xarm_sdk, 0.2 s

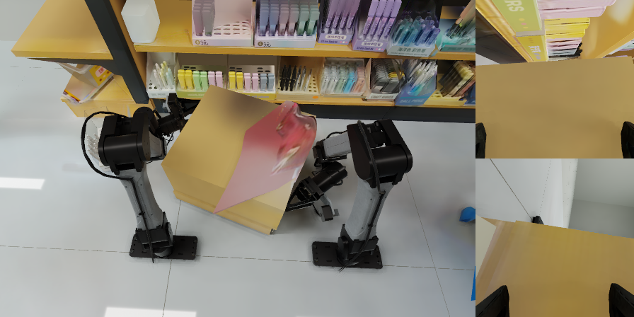R 112 -96 109, -58 79 -17, -20 7 98, 69. L 411 193 158, 48 -88 4, -5 1 100, 92. Camera -166 40 857, 50 3 -87, 5 -100 0
right.set_servo_cartesian([112.4, -96.2, 108.8, 100.1, 6.9, -142.6])
right.set_gripper_position(596)
left.set_servo_cartesian([410.9, 192.5, 158.4, 87.9, -2.4, 28.8])
left.set_gripper_position(797)

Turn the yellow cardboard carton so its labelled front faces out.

right.set_servo_cartesian([133.1, -67.4, 125.5, 95.2, 10.2, -152.4])
right.set_gripper_position(592)
left.set_servo_cartesian([396.5, 160.6, 154.7, 88.4, -2.7, 20.8])
left.set_gripper_position(791)
